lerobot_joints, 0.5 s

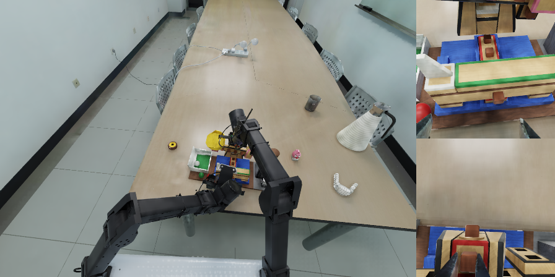R joints 15 119 119 -59 11 20, 506 -206 172, 51 -6 -86, -14 -99 -1, 13. L joints -64 125 96 -10 -41 -26, 348 -153 107, 83 -23 -50, -28 -96 -4, 69. Camera -64 -69 820, 67 0 -74, 2 -100 2
{"right_j1.pos": 14.8, "right_j2.pos": 119.3, "right_j3.pos": 118.9, "right_j4.pos": -59.2, "right_j5.pos": 11.5, "right_j6.pos": 19.5, "right_grip.pos": 15, "left_j1.pos": -64.3, "left_j2.pos": 125.4, "left_j3.pos": 95.6, "left_j4.pos": -9.6, "left_j5.pos": -41.2, "left_j6.pos": -25.8, "left_grip.pos": 79}

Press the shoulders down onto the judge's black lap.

{"right_j1.pos": 14.9, "right_j2.pos": 119.9, "right_j3.pos": 118.6, "right_j4.pos": -60.0, "right_j5.pos": 11.9, "right_j6.pos": 20.1, "right_grip.pos": 0, "left_j1.pos": -64.3, "left_j2.pos": 125.4, "left_j3.pos": 95.6, "left_j4.pos": -9.6, "left_j5.pos": -41.2, "left_j6.pos": -25.8, "left_grip.pos": 80}
